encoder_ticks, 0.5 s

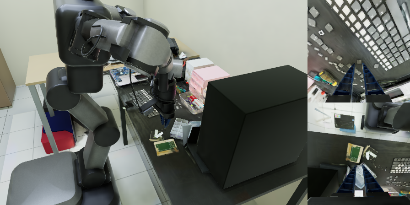R joints -69 -94 94 -129 109 -55 -38, 242 -308 123, 1 0 -100, -14 99 0, 19. L joints -70 32 -83 -78 -109 -67 -33, 372 88 27, 0 0 -100, -84 54 0, 22. Camera -76 -990 774, 30 76 -58, 93 -36 0
1265,979,3120,576,3288,1428,1614,19,1248,2417,1106,1157,809,1286,1678,22

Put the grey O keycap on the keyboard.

1265,979,3120,576,3288,1428,1614,20,1263,2402,1099,1186,801,1304,1690,24
